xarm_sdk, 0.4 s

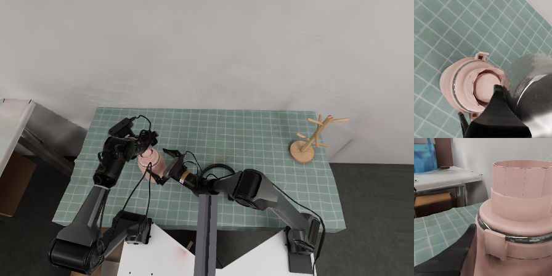R 244 252 162, 48 88 -5, 88 -48 -2, 99. L 255 275 285, 53 -2 -85, 49 -81 33, 61. Camera -130 31 1024, 50 3 -87, 6 -100 0
right.set_servo_cartesian([244.2, 252.5, 162.3, -163.8, -86.8, 45.4])
right.set_gripper_position(846)
left.set_servo_cartesian([255.2, 275.4, 285.2, 159.0, -24.7, 40.4])
left.set_gripper_position(520)

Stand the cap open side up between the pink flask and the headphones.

right.set_servo_cartesian([223.8, 211.9, 183.6, -152.9, -80.6, 32.1])
right.set_gripper_position(850)
left.set_servo_cartesian([257.2, 261.5, 308.5, 150.3, -33.8, 40.0])
left.set_gripper_position(182)
